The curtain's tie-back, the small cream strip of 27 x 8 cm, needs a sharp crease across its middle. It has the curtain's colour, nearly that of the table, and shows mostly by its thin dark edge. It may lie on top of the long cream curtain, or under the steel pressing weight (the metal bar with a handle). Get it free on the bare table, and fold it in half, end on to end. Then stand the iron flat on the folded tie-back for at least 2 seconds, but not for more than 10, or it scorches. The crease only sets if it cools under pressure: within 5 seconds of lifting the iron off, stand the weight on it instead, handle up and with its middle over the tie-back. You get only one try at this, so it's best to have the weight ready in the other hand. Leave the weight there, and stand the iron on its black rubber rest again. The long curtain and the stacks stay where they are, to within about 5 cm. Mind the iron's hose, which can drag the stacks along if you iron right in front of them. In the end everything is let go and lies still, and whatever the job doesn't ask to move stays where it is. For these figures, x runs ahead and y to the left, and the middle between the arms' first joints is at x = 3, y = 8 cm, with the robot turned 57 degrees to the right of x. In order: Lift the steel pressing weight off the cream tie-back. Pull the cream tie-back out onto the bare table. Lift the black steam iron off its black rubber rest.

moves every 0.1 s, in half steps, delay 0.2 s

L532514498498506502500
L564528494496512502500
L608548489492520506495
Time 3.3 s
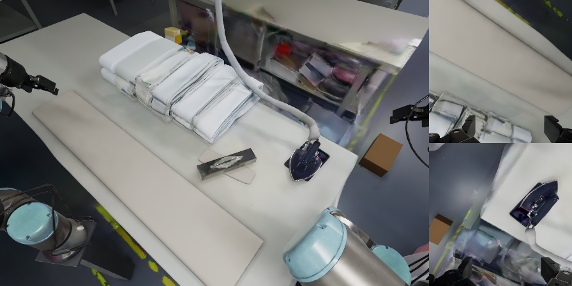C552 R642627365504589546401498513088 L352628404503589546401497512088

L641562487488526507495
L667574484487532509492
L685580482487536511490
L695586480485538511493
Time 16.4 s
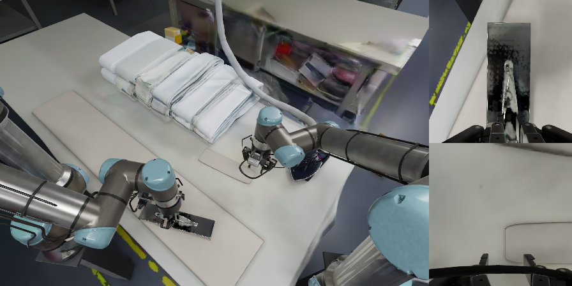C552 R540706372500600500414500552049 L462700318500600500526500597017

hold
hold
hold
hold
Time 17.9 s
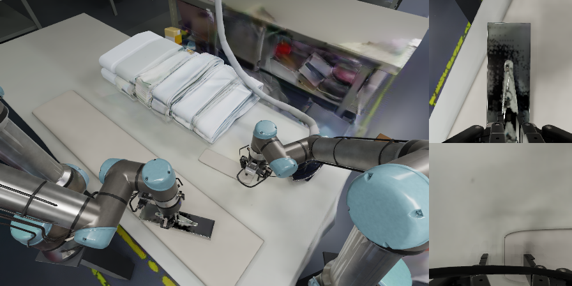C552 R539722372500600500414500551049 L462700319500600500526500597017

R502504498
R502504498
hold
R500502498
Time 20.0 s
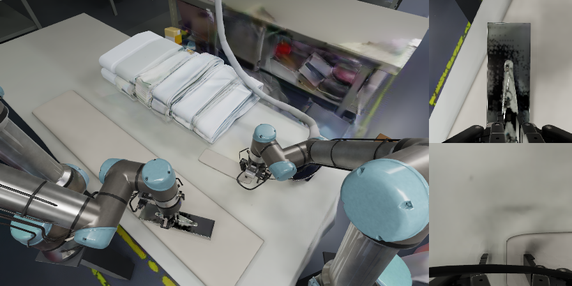C552 R539726371500600500414500551049 L462700319500600500526500597017

R500494498
R500492500
R500490500
R500488502
R500490504
R498490504
R498492506502500500469
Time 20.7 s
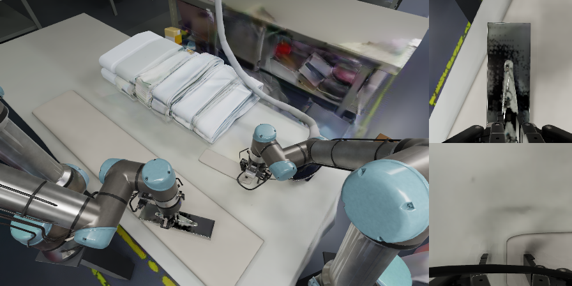C552 R540725371500600499414500551049 L462700319500600500526500597017

R498492504502500500469
R498490504502500500469
R498488504
R498490502502500500466
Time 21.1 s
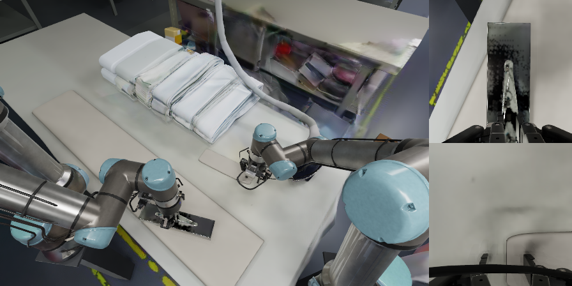C552 R540725371500600499414500551041 L462700319500600500526500597017

R500492502502500500480
R500496502502500500483
R500498500500500500483
R500498500500500500492
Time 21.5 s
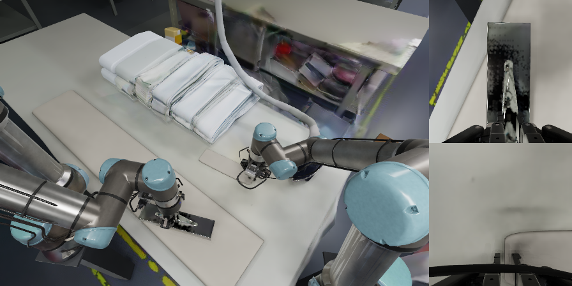C552 R539724371500600500414500551013 L462700319500600500526500597017

R500500500500500500492
R500500500500500500492
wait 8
R506474494
R511448485
R515406479500496500492
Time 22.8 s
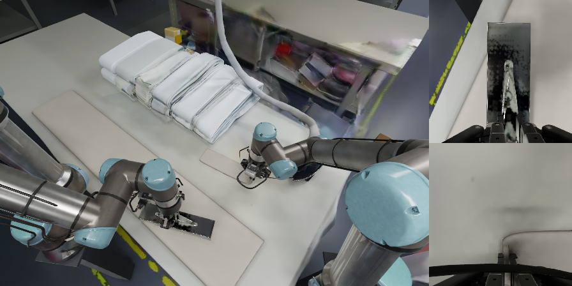C552 R539723371500600500414500551008 L462700319500600500526500597017

R519372477500492500492
R519350477500484500492
R519336479498478500492
R527352478498470500492
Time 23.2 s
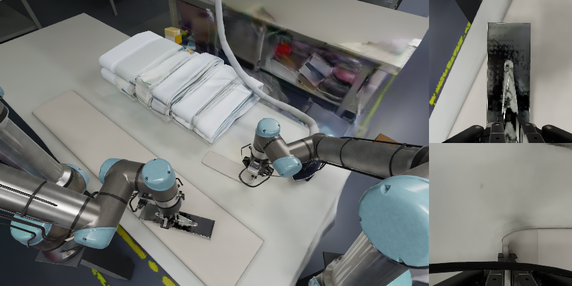C552 R541714369500600500413500550008 L462700319500600500526500597017

R535368480498466500492
R555410477500464502492
R572444473500466502492
R594480470500474500492
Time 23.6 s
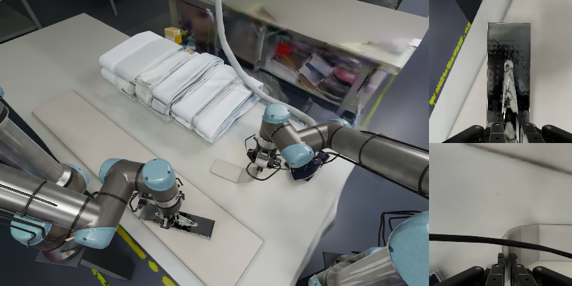C552 R544696367500600500408500540008 L462700319500600500526500597017

R612508465498480500492
R612520465498488500492
R606526467500494500492
R577520477
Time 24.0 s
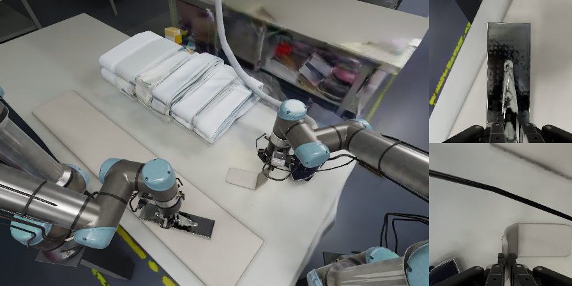C552 R554692364500600500404500528008 L462700319500600500526500597017

R549514485
R527508490
R514504495
R508502498
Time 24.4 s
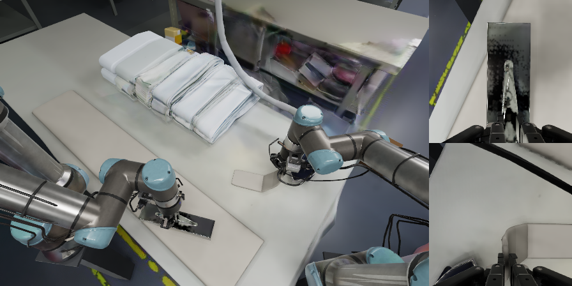C552 R564694361500600500404500526008 L462700319500600500526500597017

R504502498
hold
hold
hold
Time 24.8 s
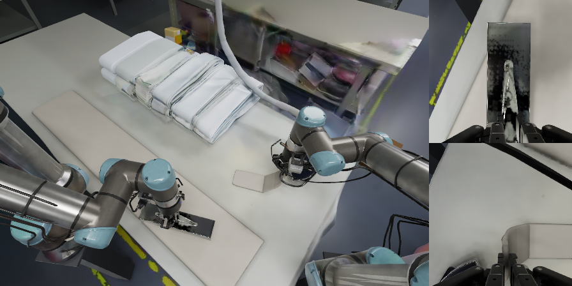C552 R566695360500600500404500526008 L462700319500600500526500597017

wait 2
R476484507
R457470513
R423454523498500494492
R396442529495500486492
R376452534490500469492
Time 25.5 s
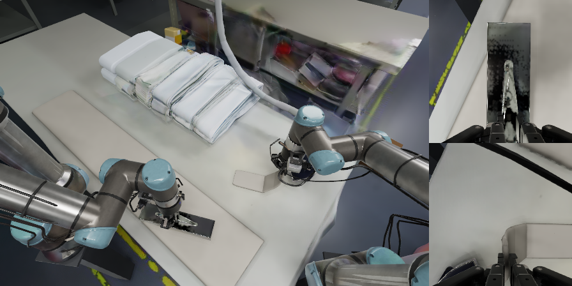C552 R563693361500600500404500526008 L462700319500600500526500597017

R366464536487500453492
R370486534482500435492
R378506532479498421492
R386526529476498411492
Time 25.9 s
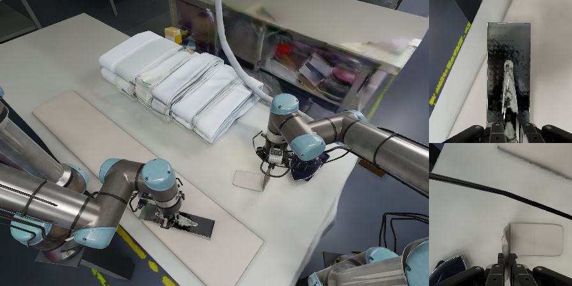C552 R550687365510599496404511526008 L462700319500600500526500597017

R393540527476498405492
R399554526476498403492
R403564524478498405492
R411578524481498421492
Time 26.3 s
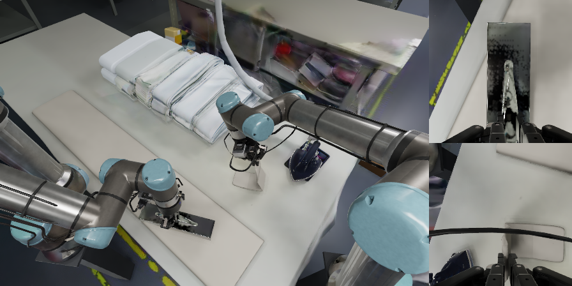C552 R536689368544589486414546523008 L462700319500600500526500597017

R419590521486498439492
R425594519492498460492
R429596518495498476492
R429584518497498488492
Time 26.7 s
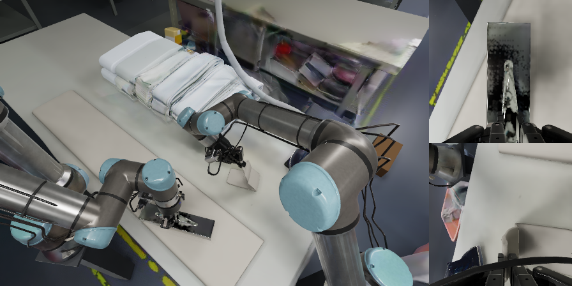C552 R525698371571568480435574518008 L462700319500600500526500597017

R429574518498500494492
R433566518
R437562516
R449554513
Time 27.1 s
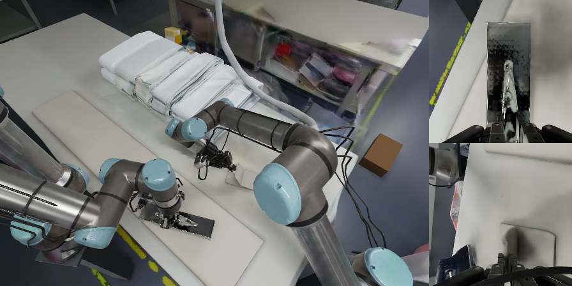C552 R517708373576562479440578516008 L462700319500600500526500597017

R459546511
R472532508
R484522505
R492512502
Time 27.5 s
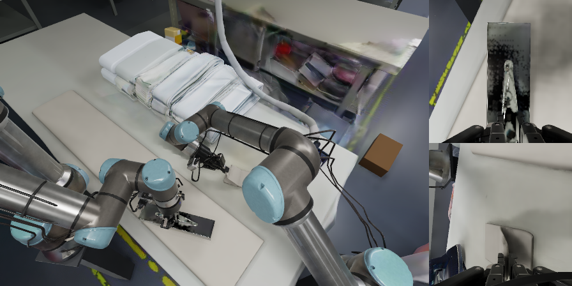C552 R510715375576562479440579516008 L462700319500600500526500597017

R496508500
R498504500
hold
hold
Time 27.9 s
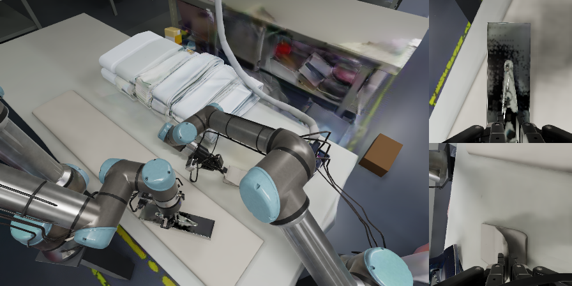C552 R509716376576562479440579516008 L462700319500600500526500597017

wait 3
R500500500500500500521
R500500500500500500521
R500500500500500500521
R500500500500500500521
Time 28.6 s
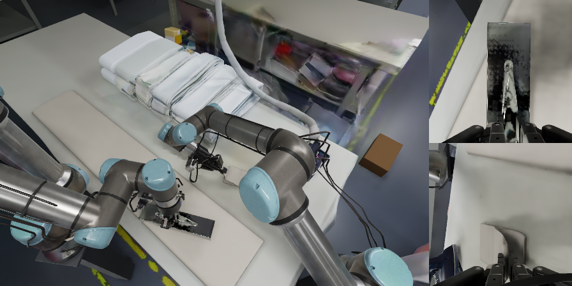C552 R509717376576562479441579516008 L462700319500600500526500597017

R500500500500500500510
hold
hold
hold
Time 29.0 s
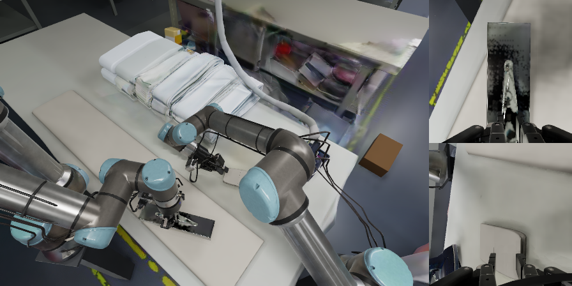C552 R509717376576562479441579516029 L462700319500600500526500597017

hold
hold
hold
hold
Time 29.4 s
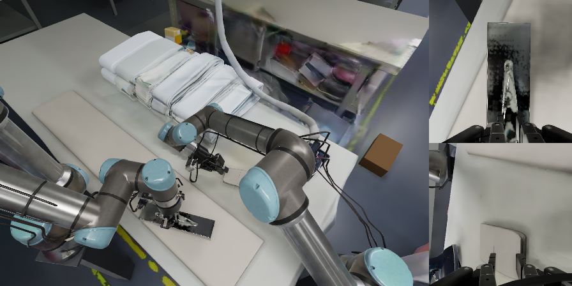C552 R509717376576562479441579516029 L462700319500600500526500597017

R484484505
R469470510
R473446514502502506500
R485426517507504510500
R517408519509508519500
R547390519514510525500
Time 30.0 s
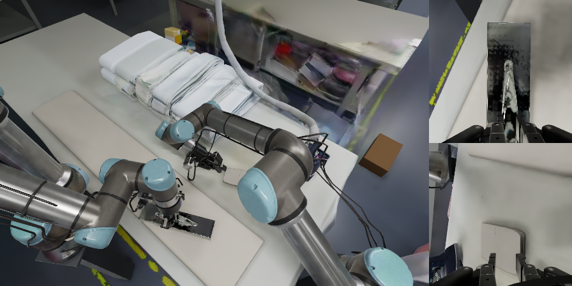C552 R506714376575562479440578516029 L462700319500600500526500597017

R589378520516514533500
R621374518518516539500
R647380517521518543500
R665388516523520545500
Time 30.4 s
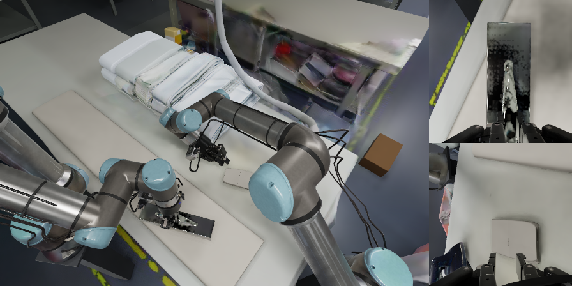C552 R510702379568570479434572522029 L462700319500600500526500597017

R679406515523520545505
R687422514523522545505
R697446516523522545510
R703464515525520545510
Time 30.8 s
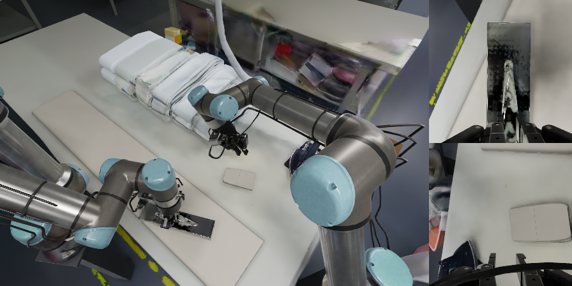C552 R529689381553583481424556534029 L462700319500600500526500597017

R707480515525520545511
R711490515525520545510
R711496515525520545511
R713498517523520545510
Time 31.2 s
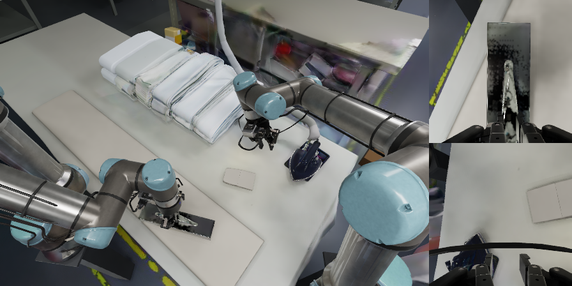C552 R553683384535593485419538545039 L462700319500600500526500597017

R707498515523520543511
R699498516523518541510
R675498513520516537507
R651500511518514531507
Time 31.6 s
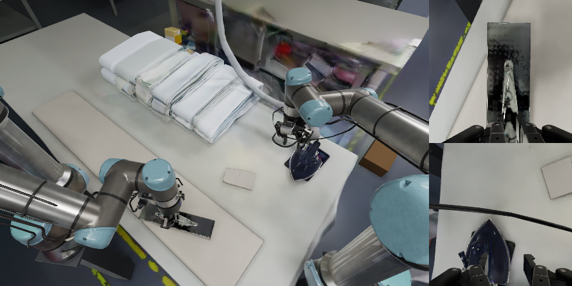C552 R578683386516598492418518555049 L462700319500600500526500597017

R605500507513510521500
R566500504509506513500
R538498502504504508500
R518498501
